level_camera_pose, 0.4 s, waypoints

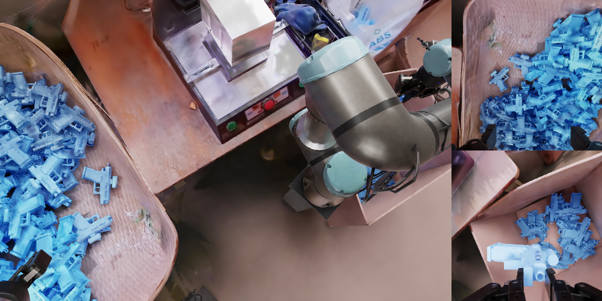R 544 997 404, -22 97 -12, 97 20 -15, 29. L -408 718 -82, -34 89 29, -70 -3 -72, 87. Camera 1587, 0 97 23, 100 0 0
R636749351478597488597520485029 L398680230466589529430497428087

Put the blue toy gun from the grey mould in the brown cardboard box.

R636748351478597488597521485074 L398680230466589529430497428088
